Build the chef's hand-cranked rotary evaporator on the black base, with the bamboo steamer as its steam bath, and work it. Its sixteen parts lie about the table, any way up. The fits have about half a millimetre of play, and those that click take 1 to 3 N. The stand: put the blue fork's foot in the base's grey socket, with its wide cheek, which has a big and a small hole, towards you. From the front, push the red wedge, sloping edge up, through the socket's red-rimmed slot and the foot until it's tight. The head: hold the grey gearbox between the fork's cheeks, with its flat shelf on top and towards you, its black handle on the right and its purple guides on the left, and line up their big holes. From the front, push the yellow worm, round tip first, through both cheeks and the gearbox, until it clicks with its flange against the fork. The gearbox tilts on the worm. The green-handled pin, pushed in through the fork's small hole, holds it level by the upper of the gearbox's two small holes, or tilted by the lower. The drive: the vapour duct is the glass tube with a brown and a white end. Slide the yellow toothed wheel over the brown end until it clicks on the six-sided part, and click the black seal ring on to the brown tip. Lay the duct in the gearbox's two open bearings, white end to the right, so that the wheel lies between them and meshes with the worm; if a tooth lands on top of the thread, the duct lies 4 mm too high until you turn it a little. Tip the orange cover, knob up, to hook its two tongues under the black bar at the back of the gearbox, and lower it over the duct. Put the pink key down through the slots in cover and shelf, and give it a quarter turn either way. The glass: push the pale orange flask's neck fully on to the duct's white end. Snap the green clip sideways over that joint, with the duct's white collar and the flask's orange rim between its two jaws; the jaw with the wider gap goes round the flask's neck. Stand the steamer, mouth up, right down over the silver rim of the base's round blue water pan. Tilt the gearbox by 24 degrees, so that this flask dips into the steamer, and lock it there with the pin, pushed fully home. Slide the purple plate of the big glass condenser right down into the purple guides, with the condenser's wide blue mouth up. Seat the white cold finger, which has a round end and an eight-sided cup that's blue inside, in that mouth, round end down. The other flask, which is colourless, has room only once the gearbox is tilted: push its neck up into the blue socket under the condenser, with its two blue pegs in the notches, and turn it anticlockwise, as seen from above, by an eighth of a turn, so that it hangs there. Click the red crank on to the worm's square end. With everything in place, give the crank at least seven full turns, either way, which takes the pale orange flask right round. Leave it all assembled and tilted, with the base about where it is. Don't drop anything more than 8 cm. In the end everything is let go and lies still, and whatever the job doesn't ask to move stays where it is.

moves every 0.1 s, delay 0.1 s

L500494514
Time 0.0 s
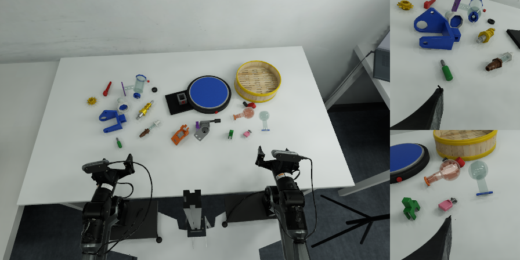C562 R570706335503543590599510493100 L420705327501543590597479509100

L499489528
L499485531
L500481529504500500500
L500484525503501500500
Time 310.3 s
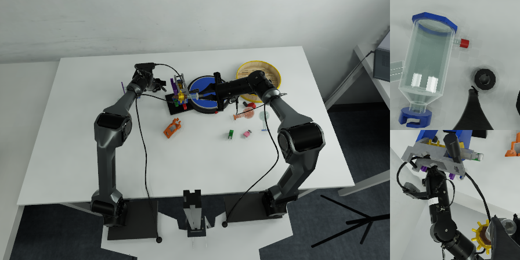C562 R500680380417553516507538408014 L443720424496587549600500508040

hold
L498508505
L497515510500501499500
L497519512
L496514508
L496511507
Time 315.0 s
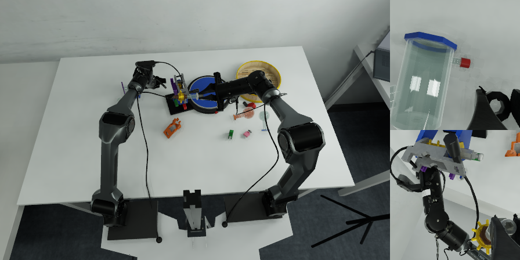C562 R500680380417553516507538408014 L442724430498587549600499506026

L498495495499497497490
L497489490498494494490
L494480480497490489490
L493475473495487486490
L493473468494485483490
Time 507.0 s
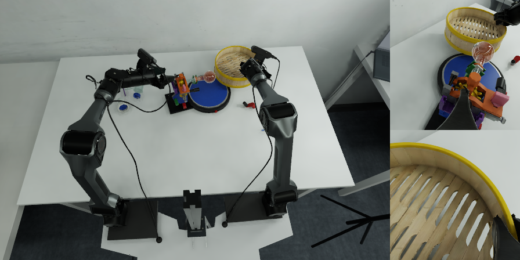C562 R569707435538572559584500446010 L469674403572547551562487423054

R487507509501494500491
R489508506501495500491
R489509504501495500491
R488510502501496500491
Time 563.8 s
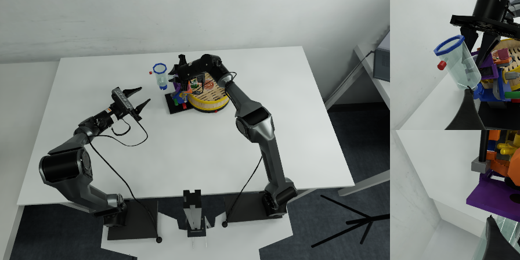C562 R469686409429565528505544411022 L447678382570513570557547433047

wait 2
R498504500
R497506499
R496508499
R496508499
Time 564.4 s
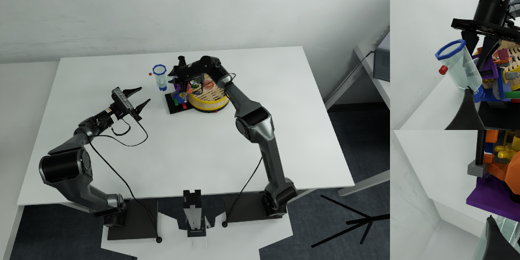C562 R468689409429565528505544410022 L447678382570513570557547433047

R496507499
R496507499
R497505499
R498505499
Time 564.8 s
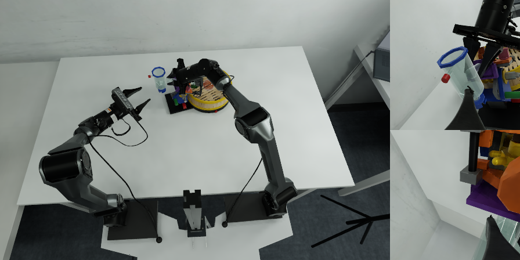C562 R467691408429565528505545411022 L447678382570513570557547433047

R499505498
R499505498
R500504498
R501503500
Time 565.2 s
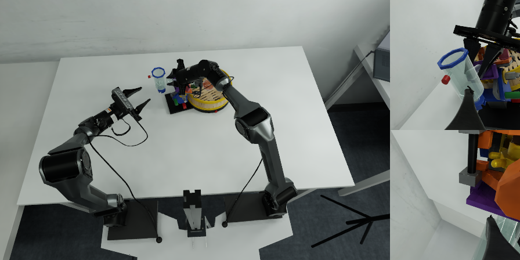C562 R467691408429564529504545411022 L447678382570513570557547433047

R502501502500501500490
R502501502
R502501501
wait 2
R501501500499500500514
R501501500499500500514
R500501500500500500510
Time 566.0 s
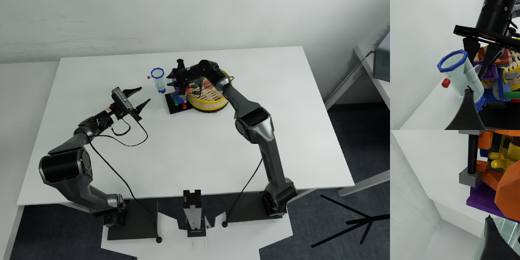C562 R466691408429564529504545411029 L447678382571513570557547433047

hold
hold
R501502499
R504499497
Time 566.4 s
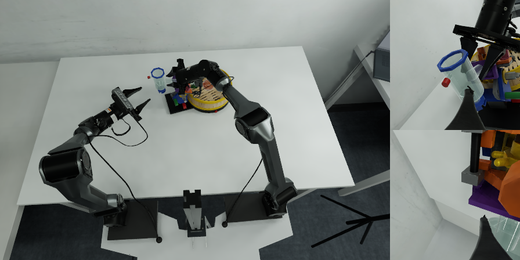C562 R466691409428563530503546411034 L447678382571513570557547433047

R507497495
R513492493
R518488492
R520485492
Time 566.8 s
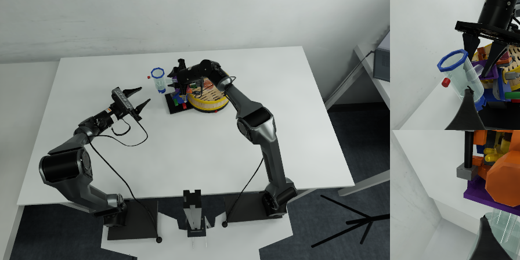C562 R469688407428563529503545411034 L447678382571513570557547433047

R521485492
R514491494
R508498496
R503503497
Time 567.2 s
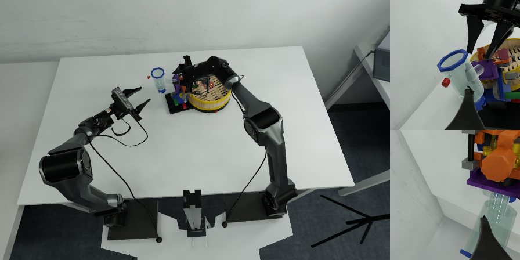C562 R474683406428562531502547412034 L447678382571513570557547433047

R502505497498498498500
R502504498
R502503498
R502503500
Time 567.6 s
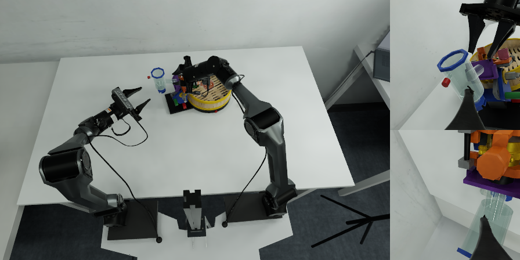C562 R474683405428563529504545411034 L447678382571513570557547433047

R502503501
R501503502
R501503501
R500503501
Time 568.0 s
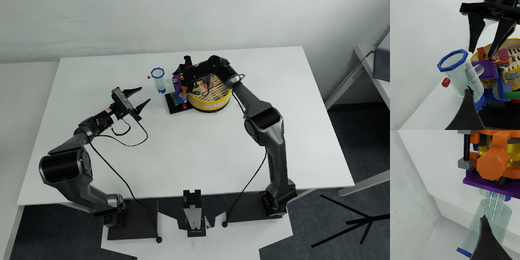C562 R474683405428563529505545411034 L447678382571513570557547433047

R500503500
R500502500
hold
hold
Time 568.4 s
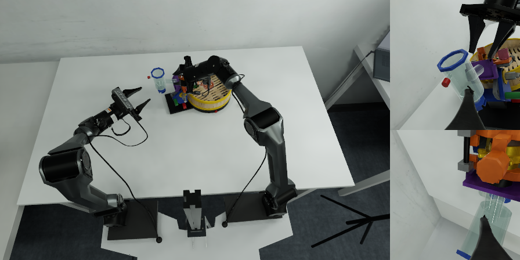C562 R474684405429564529505545411034 L447678382571513570557547433047

hold
R505500495503497499500 L496502508499496500521
R510500490506494498500 L491503517497492501521
R518501481510490496500 L482506528495486501511
R522496476514489496500 L476507535494482501500
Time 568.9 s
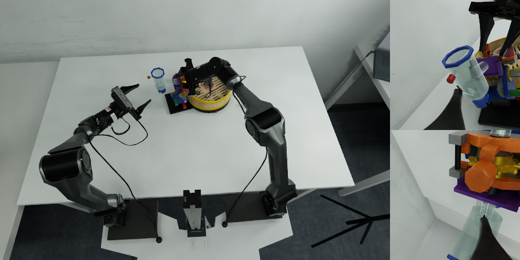C562 R478687402429566526512547413034 L444678386566516574561547436067

R519492480513491498500 L480507529494485500500
R520494478515490498500 L478507528494484500500
R523497475516490497500 L477507528493483500500
R520498478514491497500 L480507524494485500500
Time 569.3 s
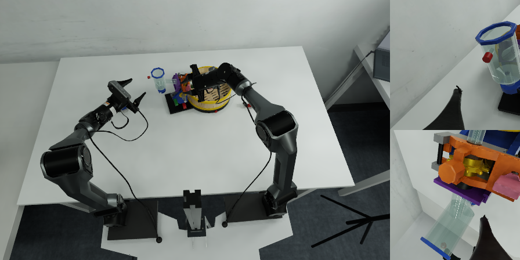C562 R484687395428565525523556421034 L437681394553520582570544444067

R521500477514492497500 L479507522493485499500
R522502474514492496500 L479508521493485498500
R522503474514492496500 L480507520493486498500
R523505474516491495500 L477509520492484498500
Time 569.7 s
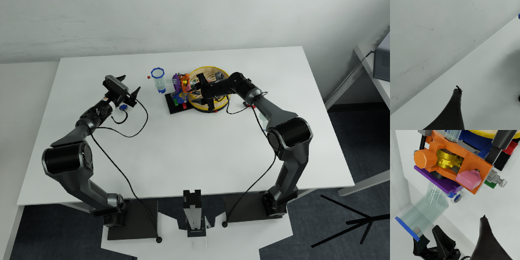C562 R493689384428565526535566433034 L428683402538527589580539454067

R525507473517490494500 L474510521491482498500
R519504481514493495500 L481508515493486498500
R512501494515491496500 L479510514492485497500
R507498504516489496500 L477512514491483496500
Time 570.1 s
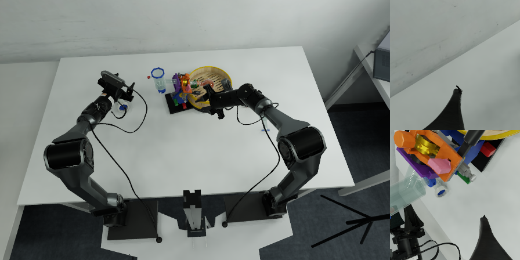C562 R499692378429565528545572448034 L421686407523533591587535465067

R505496512519487495500 L474515514489480495500
R503497515519486495500 L473517512488479495500
R502498518519485495500 L475518508487479494500
R502499518519485495500 L478518505486480494500
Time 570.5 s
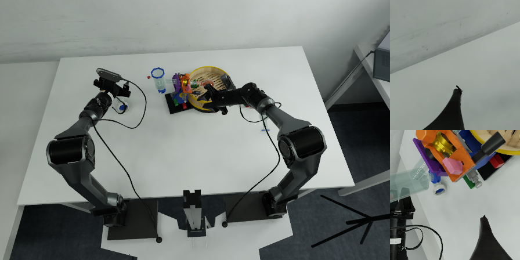C562 R501691382428562530554578468034 L412690411507542590594528480067

R502498517519485495500 L481519501486481493500
R502498517519485496500 L483520499486481493500
R502498518519485496500 L486521496486482493500
R502498518519485496500 L488521494485482492500
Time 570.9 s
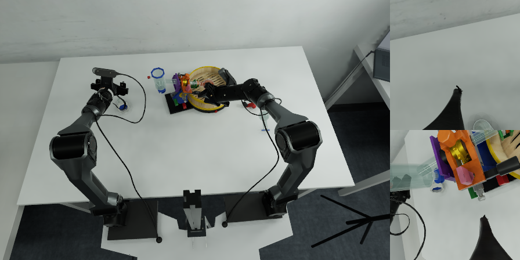C562 R502691388426560530562579497034 L405697412490557582598518500067

R502498517520486495500 L491521491485483492500
R502498516520486495500 L495522489484484492500
R503498516520486496500 L499522486484485492500
R504498517520487496500 L502521484484485491500
